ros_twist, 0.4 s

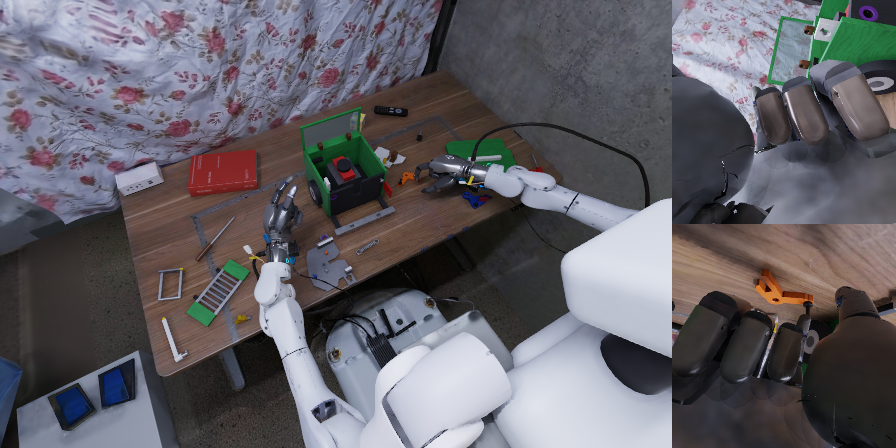R 518 -233 55, 20 32 -93, -98 7 -18, 37, tips -65 -138 233, -64 -185 231, -25 -142 141, -5 -144 132, 11 -151 128. L 554 195 257, 20 -85 49, 77 -17 -62, 80, tips -81 119 217, -86 215 220, -35 149 126, -22 154 116, -3 163 109. Camera 30 341 963, 46 -23 -86, -45 -89 0

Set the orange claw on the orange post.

right_twist: {linear: {x: 0.064, y: -0.072, z: -0.017}, angular: {x: 0.26, y: 0.13, z: -0.62}}
right_gripper: {position: 0.040}
right_thumb: {thumb_x: 0.000, thumb_y: 0.000, thumb_z: 0.000}
right_index: {index_x: 0.000, index_y: 0.000, index_z: 0.000}
right_middle: {middle_x: 0.000, middle_y: 0.000, middle_z: 0.000}
right_ring: {ring_x: 0.000, ring_y: 0.000, ring_z: 0.000}
right_little: {little_x: 0.000, little_y: 0.000, little_z: 0.000}
left_twist: {linear: {x: 0.000, y: 0.000, z: 0.000}, angular: {x: 0.00, y: 0.00, z: 0.00}}
left_gripper: {position: 0.082}
left_thumb: {thumb_x: 0.000, thumb_y: 0.000, thumb_z: 0.000}
left_index: {index_x: 0.000, index_y: 0.000, index_z: 0.000}
left_middle: {middle_x: 0.000, middle_y: 0.000, middle_z: 0.000}
left_ring: {ring_x: 0.000, ring_y: 0.000, ring_z: 0.000}
left_little: {little_x: 0.000, little_y: 0.000, little_z: 0.000}
